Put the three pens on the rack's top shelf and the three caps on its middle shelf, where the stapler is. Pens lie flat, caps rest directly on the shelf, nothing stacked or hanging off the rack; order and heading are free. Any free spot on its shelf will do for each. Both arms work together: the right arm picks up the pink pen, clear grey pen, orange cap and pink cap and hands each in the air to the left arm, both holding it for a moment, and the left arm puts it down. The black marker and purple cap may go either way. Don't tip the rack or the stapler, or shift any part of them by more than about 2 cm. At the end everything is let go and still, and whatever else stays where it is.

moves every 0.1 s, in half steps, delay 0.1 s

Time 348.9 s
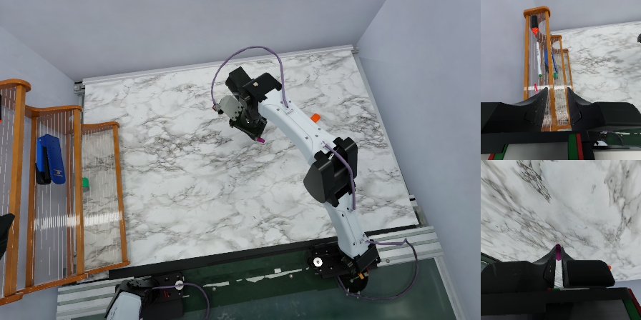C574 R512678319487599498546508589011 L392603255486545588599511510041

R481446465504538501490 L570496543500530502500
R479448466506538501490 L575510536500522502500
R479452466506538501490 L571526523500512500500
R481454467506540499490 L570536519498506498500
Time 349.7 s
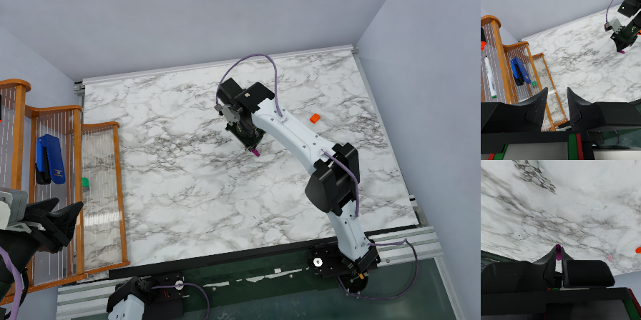C574 R509676309493600499574506566011 L420614261510546588598510484041

R477454466510546502490 L549534522511488494500
R479454468510540502490 L533528521511486494500
R476454470510544502490 L532526527509486495500
R474454470512548502490 L535520532511486496500
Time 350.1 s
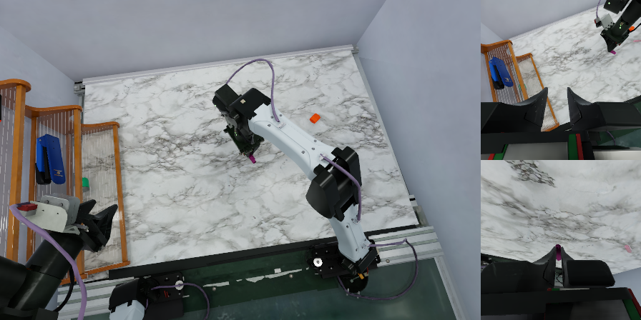C574 R506675304496600501586503551011 L430621261513544589598508482041

R481458477510538502490 L524514530509486497500
R482458473512542502490 L530514527511486496500
R480458473514546502490 L530510525515482494500
R485458477512538502490 L527504522513484496500
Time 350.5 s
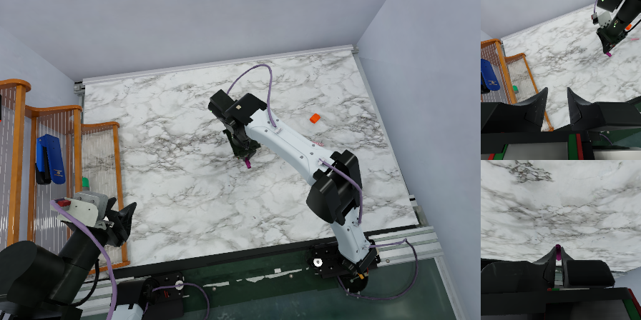C574 R505675300499600502595500533011 L438628263515544588598508480041

R481456477514540504490 L538510518513486492500
R479458477514544504490 L537504520518482491500
R485462479514538504490 L529504519518484491500
R483460479514538504490 L539508522516486488500
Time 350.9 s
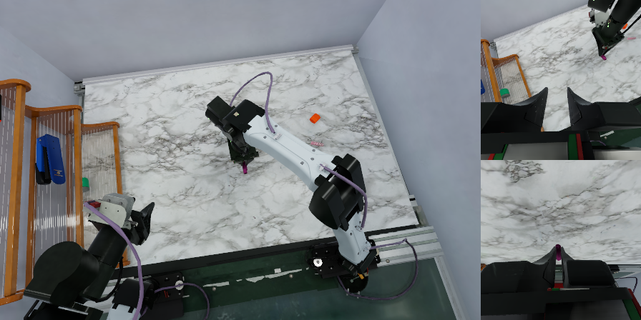C574 R503674296501600504599498514011 L449634262520543588596508474041

R483460481515538504490 L537502534518482487500
R484462483516538502490 L549508536518484487500
R486462486514532504490 L563516534516488486500
R488462488514528504490 L561516534516486486500
